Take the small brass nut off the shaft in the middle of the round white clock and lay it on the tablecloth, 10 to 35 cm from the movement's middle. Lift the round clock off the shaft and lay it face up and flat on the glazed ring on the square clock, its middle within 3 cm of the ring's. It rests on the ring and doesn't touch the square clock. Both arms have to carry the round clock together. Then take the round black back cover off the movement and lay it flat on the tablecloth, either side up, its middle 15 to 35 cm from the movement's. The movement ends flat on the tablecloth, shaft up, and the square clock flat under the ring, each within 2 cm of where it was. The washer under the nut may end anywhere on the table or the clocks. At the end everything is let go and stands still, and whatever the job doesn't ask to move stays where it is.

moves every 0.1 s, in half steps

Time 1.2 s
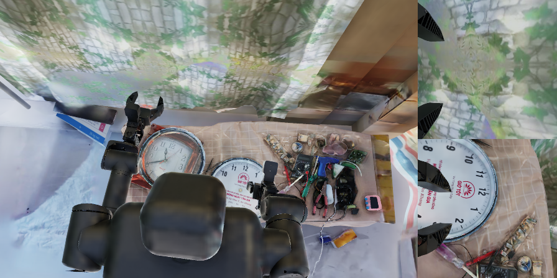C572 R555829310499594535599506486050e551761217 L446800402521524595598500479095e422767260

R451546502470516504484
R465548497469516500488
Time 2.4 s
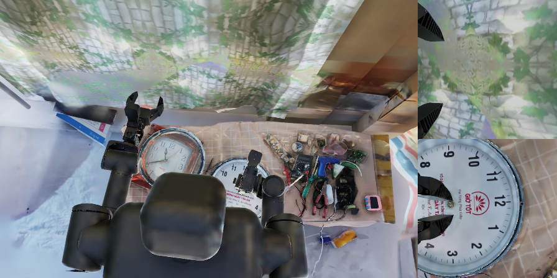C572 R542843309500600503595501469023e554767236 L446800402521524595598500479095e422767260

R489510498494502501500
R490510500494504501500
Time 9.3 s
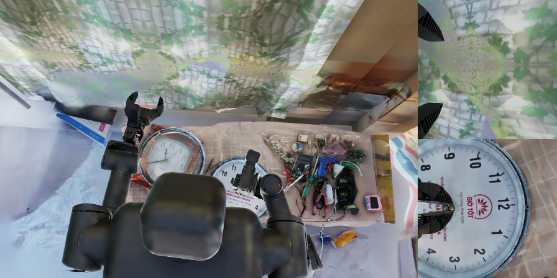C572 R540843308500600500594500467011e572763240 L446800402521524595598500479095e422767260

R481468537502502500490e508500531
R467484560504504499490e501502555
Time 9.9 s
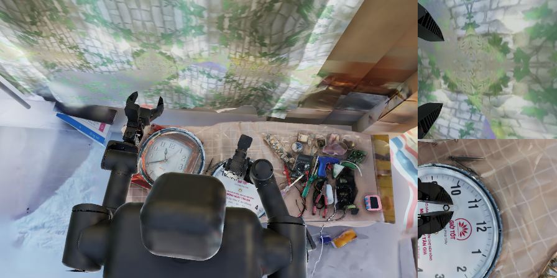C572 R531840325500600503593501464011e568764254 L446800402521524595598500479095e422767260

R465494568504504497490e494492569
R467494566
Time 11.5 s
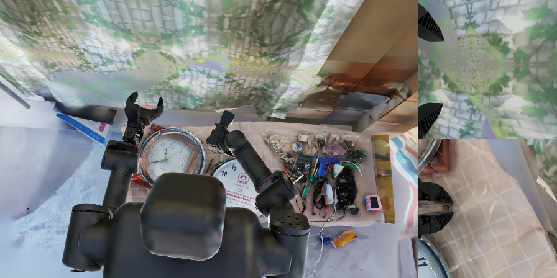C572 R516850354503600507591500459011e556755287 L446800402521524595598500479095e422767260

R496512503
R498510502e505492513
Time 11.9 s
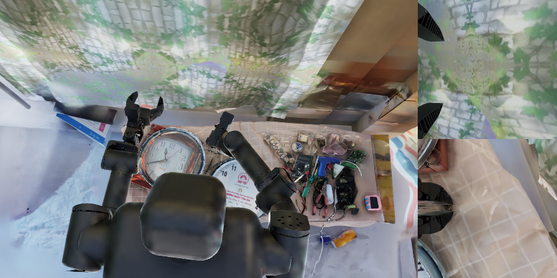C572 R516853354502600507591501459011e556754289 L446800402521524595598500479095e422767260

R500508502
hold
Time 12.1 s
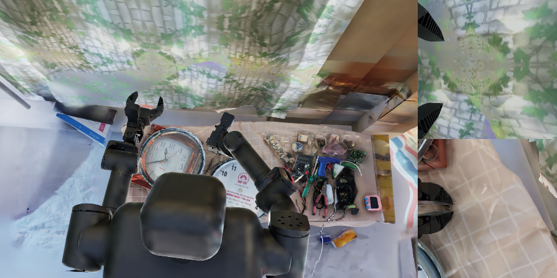C572 R516854354503600507591500459011e556754289 L446800402521524595598500479095e422767260

R495498503
R498498502502500500514
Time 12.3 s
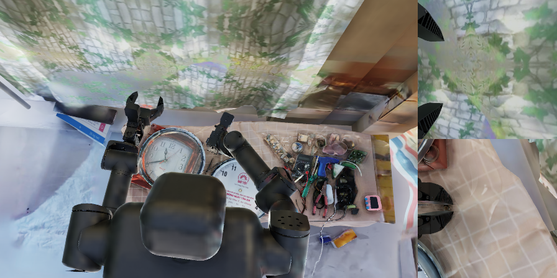C572 R516853354503600507591500459011e556754289 L446800402521524595598500479095e422767260

R498498502502500500511
R498500500500500500508
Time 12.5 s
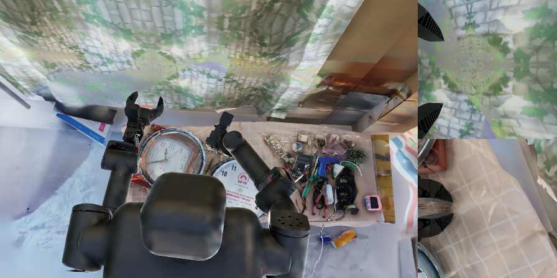C572 R516853355503600508591501459019e556754289 L446800402521524595598500479095e422767260

hold
hold
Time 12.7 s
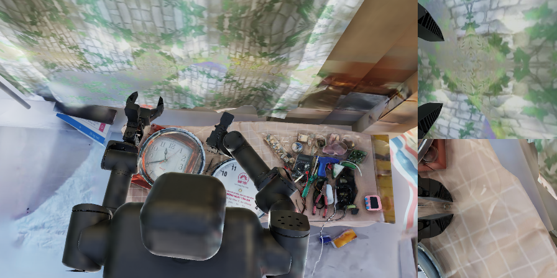C572 R516853354503600508591500459020e556754289 L446800402521524595598500479095e422767260

hold
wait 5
R500482500 L513506485494500501500
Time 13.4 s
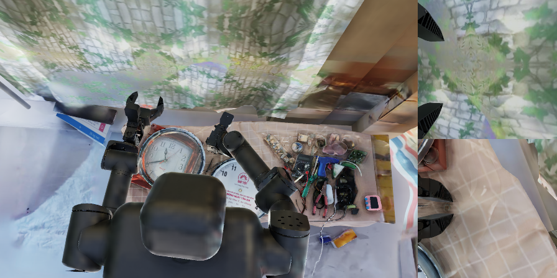C572 R516853354503600508591500459020e556754289 L446800402521524595598500479095e422767260

R500466500 L525512470489502504500
R502454500 L540518455485504505490e470496475
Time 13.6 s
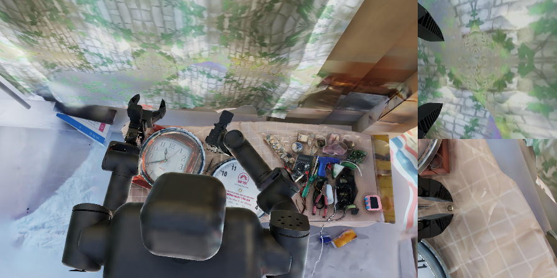C572 R516848355503600508591500459020e558754288 L449802398521529593598500479094e421767258

R504450497 L546520446481504506490e463494477
R502452498 L546520446481506508492
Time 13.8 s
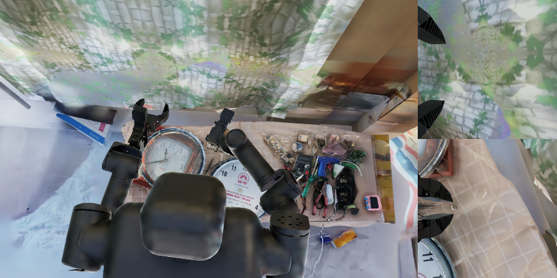C572 R516843354503600508591500459020e560755287 L453804393521536591597501477087e418767255

R511462485 L548516447483506506489
R523470473502500500500e552502477 L546520446481504506492
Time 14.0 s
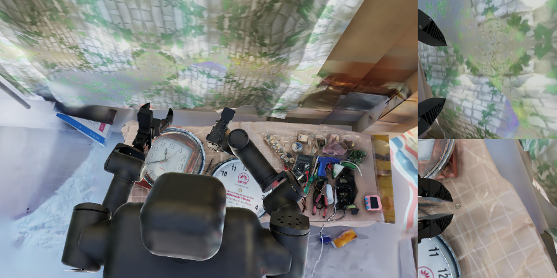C572 R517839353503600508591501459020e563755285 L457806388521543588597502476082e417767253

R532474467e560500473 L548520443481504506494e486496493
R520484478 L536510464488504502500e480496502
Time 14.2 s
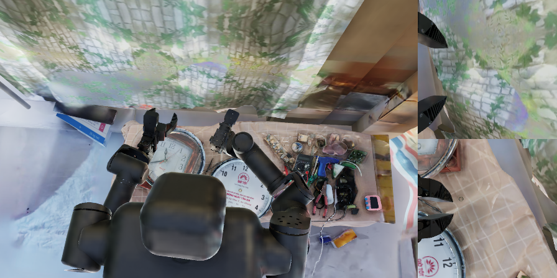C572 R520837350504600509591500459020e569755283 L462808383521549585597501475078e417766253

R523498471 L532512465489506504492
R538504456502502500500 L538516456483504506493
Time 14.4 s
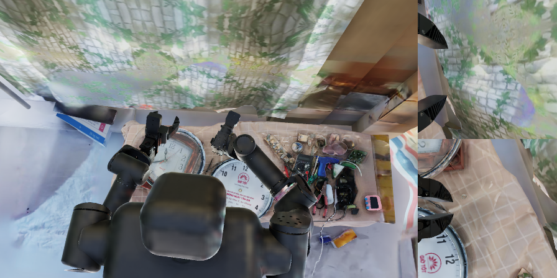C572 R522836347503600509591501460020e572756280 L464810379521553582596502473075e416766253

R550506447 L550518445481504506494
R530502465 L536510464488502502500
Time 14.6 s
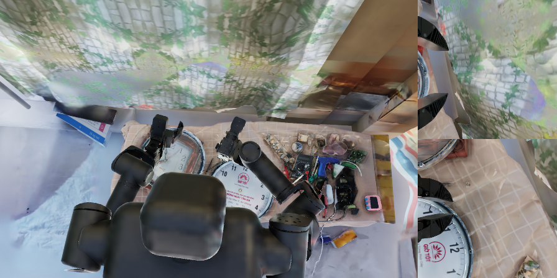C572 R527837343504599510591500459020e576756275 L468811374521559578596503472071e418767252

R528500468502500500505 L534512465486504503492e498500509
R539500459504500499505e550490465 L537518454483504506492e500500512
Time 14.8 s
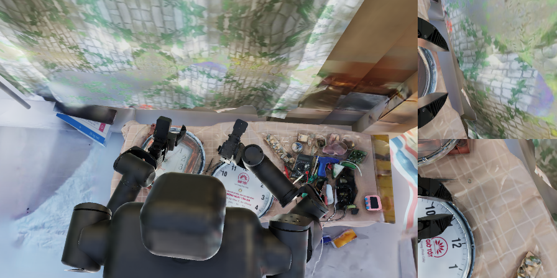C572 R529837340504599511591501459022e580756272 L471813370520564574596502472067e418767253

R548506447e557486458 L549516449481506508494
R528504466 L534508468489502504500
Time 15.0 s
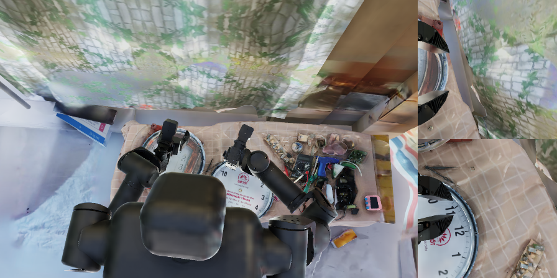C572 R534837335505599511591500459024e585754269 L475815365520569570595503470063e420767253

R525504464500500500500 L535504470490502502492
R536502458504500499500 L538516456483504506492e517502511
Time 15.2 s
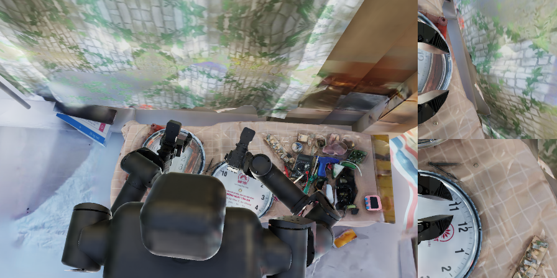C572 R536837332505599512591501459024e588753266 L478817361519572566595503469060e422768254

R550504447 L552518446480504504494e524504516
R528502466 L531506471490502502500
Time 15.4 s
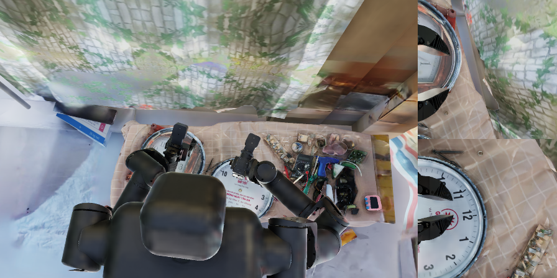C572 R541838327505599513591500460024e592752261 L483818356518576562595503468056e424768255

R529500470 L532510467488504502492
R537500460504502499500 L538516456483504506492
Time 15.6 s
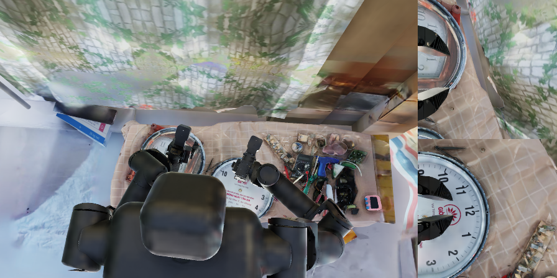C572 R543838324505599514591501459024e595750258 L485820352518580558594503467052e427768255

R551504449 L552518446481504506494
R527502464 L532510469488502502500e512500518
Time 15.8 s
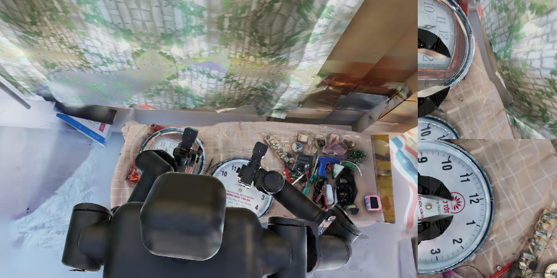C572 R548838320506599514591501459024e598748254 L490821347517584552594502466049e432768255

R530500469502500498500 L532510467486502503492e508500521
R539500459 L527518462484504509492
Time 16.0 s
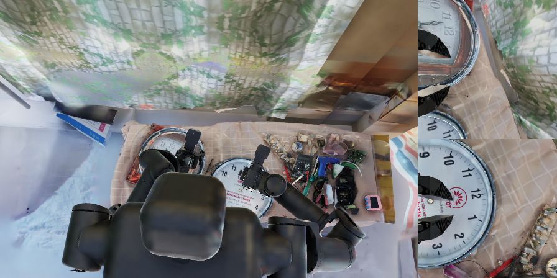C572 R550838317506599515591501459024e601746252 L492823343515587548594503465045e433768257

R548504447 L552518446480506504494
R528502468 L532512467488502502500
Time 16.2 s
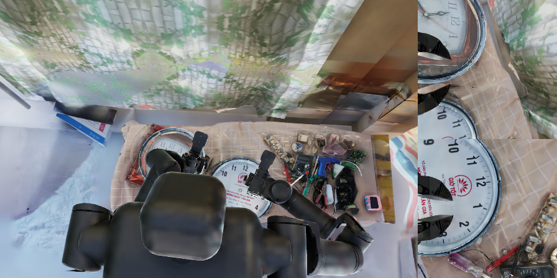C572 R555839312506599515591500459024e604743249 L497824339515589543593502463041e438768257

R530500467502500498506 L530518467486502503492
R539500459504500499506 L534530454481502506492e503496534
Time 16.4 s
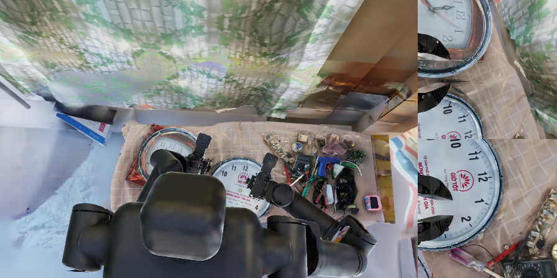C572 R557839309507598516591501459027e607740246 L500826335514592537593501463038e439768259

R548504447502500498500 L543530452479504506494
R528502466 L521520475489504506500
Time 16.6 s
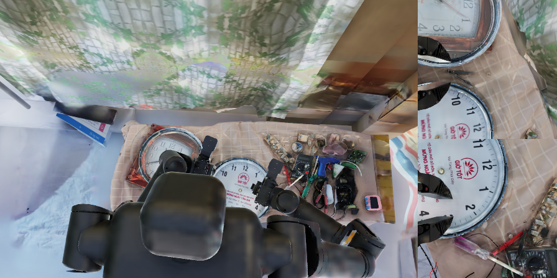C572 R562839305507598517591500459029e610736244 L503829330512594531592501461034e440768262

R525500470 L519520482493502504500
R527498472504500499500 L520526480491502504500e497496525
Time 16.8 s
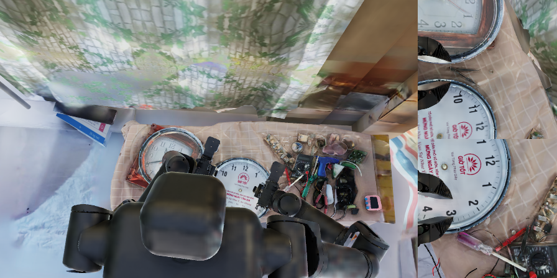C572 R564839302507598517591500459030e611734242 L505831328511595528592501461034e440768264

R532500469 L522528477491502504500e497496527
R521502471 L511524485493502504500
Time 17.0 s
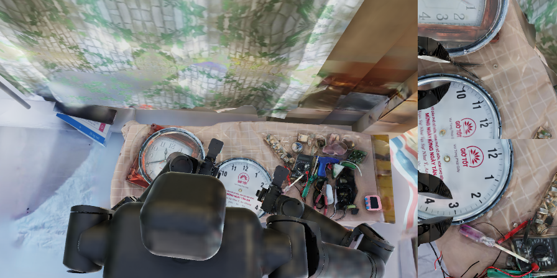C572 R566839299508598518591500459030e613731241 L507834326510596525592501461034e440767266

R520500480 L509520486495502503500
R515500485 L510514490496502501500
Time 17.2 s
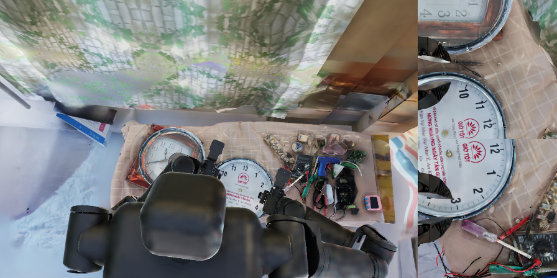C572 R568839297508598518591500459030e614729240 L508836324509597523592501460034e441767267

R512500489 L511510492496502501500e485496526
R510498490 L505510497e480494533
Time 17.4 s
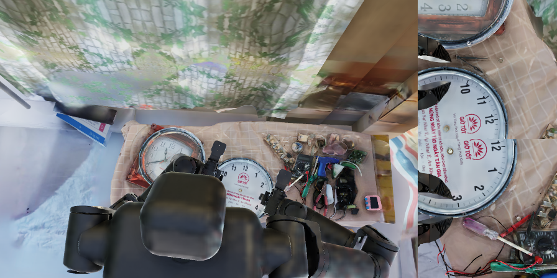C572 R569839296508598518591500459030e614728240 L509837323510597521592500460034e440767269

R511498492 L498514500499502504500
R511500492 L503512495
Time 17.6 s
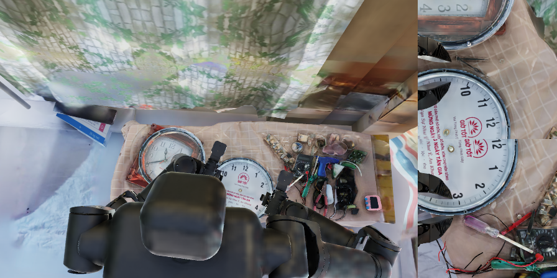C572 R570839295508598518591500459030e615727240 L509839323508598521591501459034e439766271

R509500492 L507510494496500501500
R507498494502500500500 L505506497e487494525
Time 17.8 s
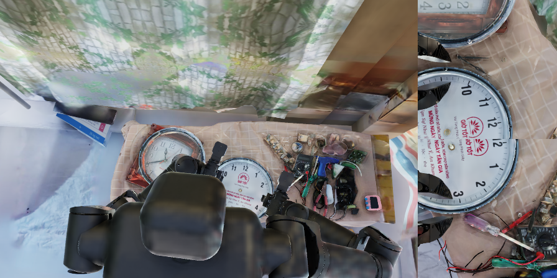C572 R571840295508598518591500459030e615726240 L510839322509598519591500459034e439766272

R504498497 Le482494524
L493502506
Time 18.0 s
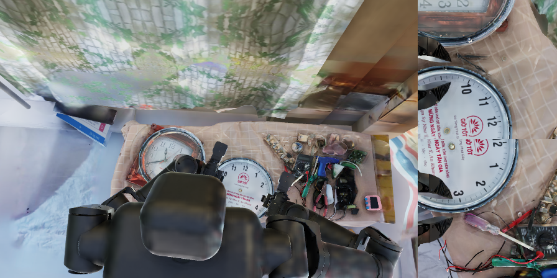C572 R571839294508598519591500459030e615726239 L510840322508598519591500459034e437766274

hold
hold
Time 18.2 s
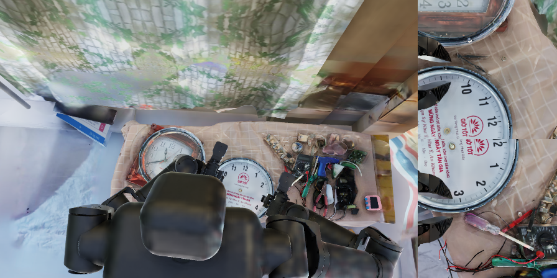C572 R571839294508598519591500459030e615726239 L510839322508598519591500459034e437766274

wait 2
R502512500 L495512497
R502522500 L491520494
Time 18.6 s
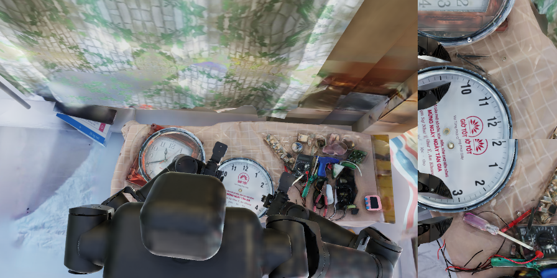C572 R571841294508598519591501459030e615726239 L510841322508598519591500459034e437766274

R502518498 L491518494
R500516500 L495516495e481496516
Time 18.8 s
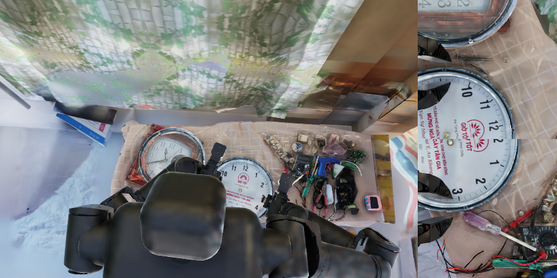C572 R572842294508598519591500459030e615728239 L509842322508598519591500460034e436765274

R500516502 L497518495e480494520
R498516498 L494516501
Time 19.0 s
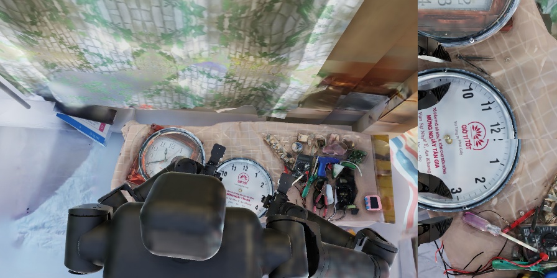C572 R572844294508598519591500459030e614729239 L508844322508598519591500460034e434765276

R498510500 L500508500
R498510498 L500508500
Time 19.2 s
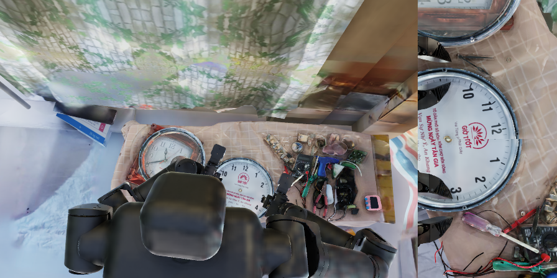C572 R572845294508598519591500459030e614729239 L508845321508598519591500459034e434765277

R498512500 L500512500e491494516
R498514498 L500514500e490492520
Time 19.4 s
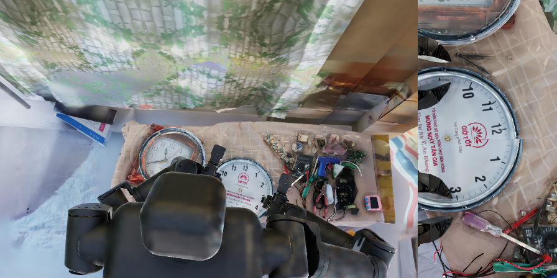C572 R572846294508598519591500459030e613730239 L508846321508598519592500460034e433764278

R498512500 L496512503
R498508500500500498470 L500506500500500500467
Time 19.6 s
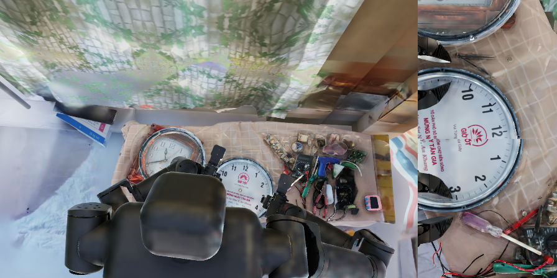C572 R572847294508598519591500459025e613731239 L508847321508598519591500459029e433764279

R498502500500500500470 L500502500500500500467
R498502498500500500479 L500500502500500500477
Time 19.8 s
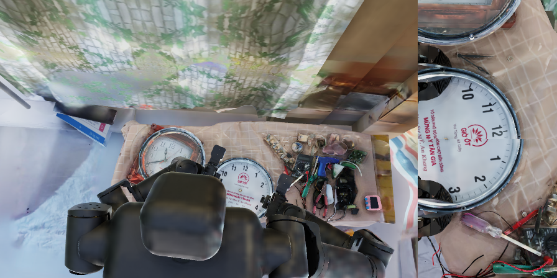C572 R571847295508598519591500459016e612731239 L509847321508598519591500460015e433764279

R500502498500500500485 L498500502500500500486
R500500498500500500485 L498500502500500500486
R500500498500500500485 L498500502500500500486
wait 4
R500488498 L500488500
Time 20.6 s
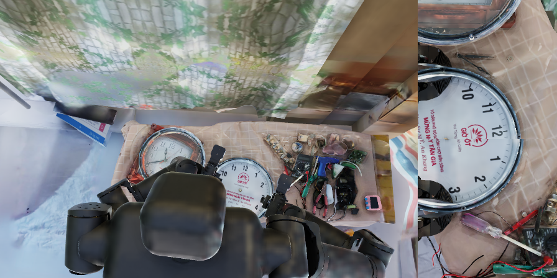C572 R571847295508598520591501459016e613731239 L508847321508598518591500459015e432764279

R500476498 L500474500
R502464500 L500462500
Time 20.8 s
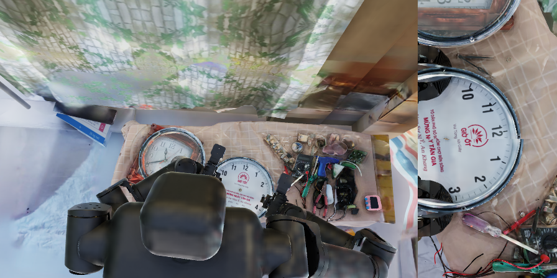C572 R571844295508598520591501459016e614729239 L508844321508598518591500459015e432764279

R502458500 L500458500
R495446503 L493446506e478494515
